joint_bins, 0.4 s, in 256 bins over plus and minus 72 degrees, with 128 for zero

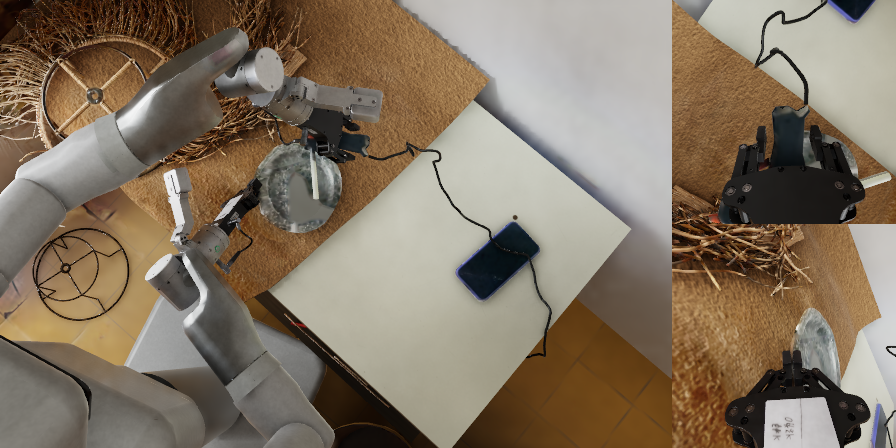R joints 18 5 -68 -91 13 62 -52, 442 37 63, 89 -3 -46, 36 -59 73, 2. L joints -66 0 51 -55 2 54 -64, 556 -101 198, 17 -54 -82, -95 -31 1, 46. Camera 233 -234 1204, 18 9 -98, 44 -90 0

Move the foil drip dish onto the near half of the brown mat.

127 125 128 139 127 119 127 2 128 128 128 128 128 128 128 3
